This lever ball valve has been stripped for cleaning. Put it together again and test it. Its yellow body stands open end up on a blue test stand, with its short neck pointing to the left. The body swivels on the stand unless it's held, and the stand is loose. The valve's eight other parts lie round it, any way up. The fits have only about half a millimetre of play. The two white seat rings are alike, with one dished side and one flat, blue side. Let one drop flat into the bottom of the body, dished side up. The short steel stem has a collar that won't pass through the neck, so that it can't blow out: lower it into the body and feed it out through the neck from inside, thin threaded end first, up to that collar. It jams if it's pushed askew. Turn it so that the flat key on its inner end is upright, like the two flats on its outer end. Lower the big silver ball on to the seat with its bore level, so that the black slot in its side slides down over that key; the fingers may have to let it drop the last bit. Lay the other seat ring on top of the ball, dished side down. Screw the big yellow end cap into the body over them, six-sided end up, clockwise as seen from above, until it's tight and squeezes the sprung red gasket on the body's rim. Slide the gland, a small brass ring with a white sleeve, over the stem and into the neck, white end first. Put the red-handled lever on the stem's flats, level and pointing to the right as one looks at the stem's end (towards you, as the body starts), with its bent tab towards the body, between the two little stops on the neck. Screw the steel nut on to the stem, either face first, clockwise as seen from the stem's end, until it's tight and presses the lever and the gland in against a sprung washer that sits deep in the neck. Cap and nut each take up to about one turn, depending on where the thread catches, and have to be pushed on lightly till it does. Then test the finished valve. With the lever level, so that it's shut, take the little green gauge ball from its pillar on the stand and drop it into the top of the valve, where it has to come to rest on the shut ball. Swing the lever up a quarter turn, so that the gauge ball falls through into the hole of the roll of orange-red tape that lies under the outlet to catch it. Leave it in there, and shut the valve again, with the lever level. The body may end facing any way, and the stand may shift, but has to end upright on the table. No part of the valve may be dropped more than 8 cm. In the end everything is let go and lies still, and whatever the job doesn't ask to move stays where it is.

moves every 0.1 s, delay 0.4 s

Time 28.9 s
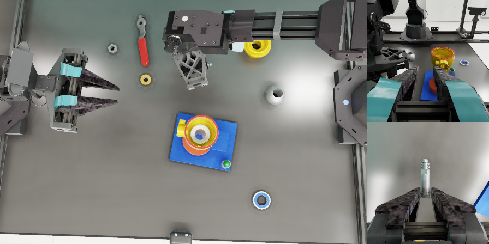C580 R508691317519598500528495404015 L472651288599503490490499400021

R505491491497484499490 L520526483500503498500
R505490491497485499490 L519525484500503498500
R506489489497483499490 L512513489500502498500
R506487488496480499490 L505502494
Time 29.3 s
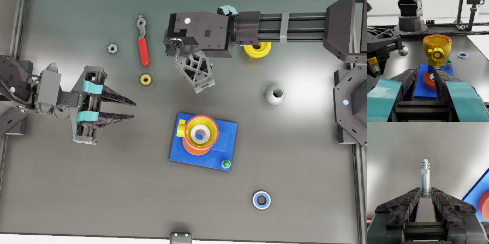C580 R509687313519598500545492411015 L479663283599503487487500401021

R506485486496478499490 L501495497
R506485486496478499490 L500493498
R505485486496478499490 L500493498
R505485486496478499490 L500493499
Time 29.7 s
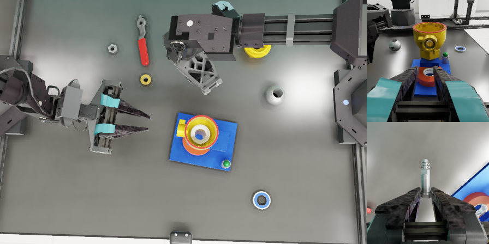C580 R510682310518598500563488423015 L484670279599503485485501401021

R504484486496477500490 L500494499
R502483487496478500490 L500494500
R502482487496478501490 L500495500
R502482487496478501490 L500496500
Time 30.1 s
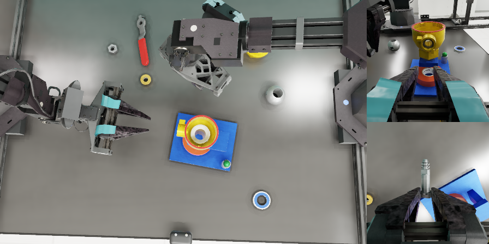C580 R511677305519598500581484444015 L484670279599503485485501401021

R501481486496478501490
R501481487496478501490
R501482486495478501490
R501482487495478501490
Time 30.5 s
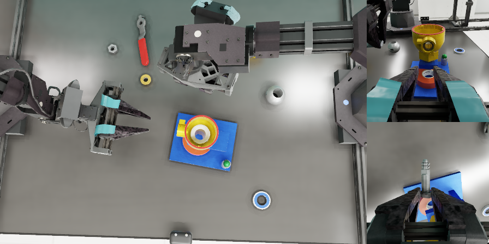C580 R513672300519598499593482469015 L484669279599502485485501401021

R501482487496478501490
R501481487496478501490
R501482486496478501490
R501482486496478501490
